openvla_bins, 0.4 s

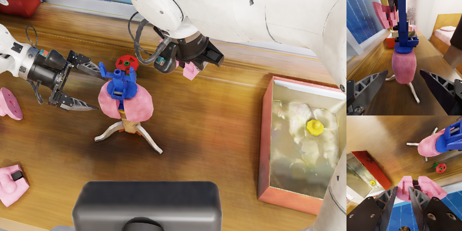R 47 -115 684, 18 28 94, -80 -51 31, 29. L -189 -58 804, 86 39 34, -21 86 -45, 82. Camera 854, -1 -49 -87

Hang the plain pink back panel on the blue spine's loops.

111 124 131 128 125 120 0 128 128 128 128 128 128 255
